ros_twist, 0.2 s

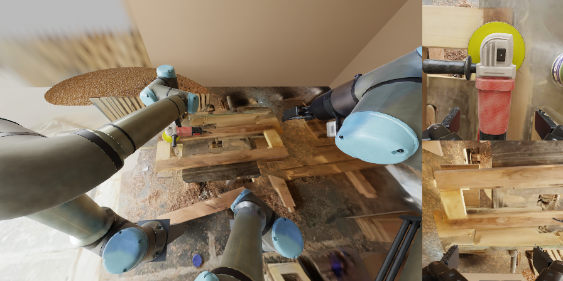R 377 -343 436, 48 -1 -88, -1 100 -2, 88. L 601 160 188, 0 0 -100, 99 11 0, 88. Camera 72 5 768, 54 -5 -84, -6 -100 3

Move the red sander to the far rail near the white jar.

right_twist: {linear: {x: 0.000, y: 0.000, z: 0.000}, angular: {x: 0.00, y: 0.00, z: 0.00}}
right_gripper: {position: 0.088}
left_twist: {linear: {x: 0.000, y: -0.001, z: 0.130}, angular: {x: 0.00, y: -0.01, z: 0.00}}
left_gripper: {position: 0.087}
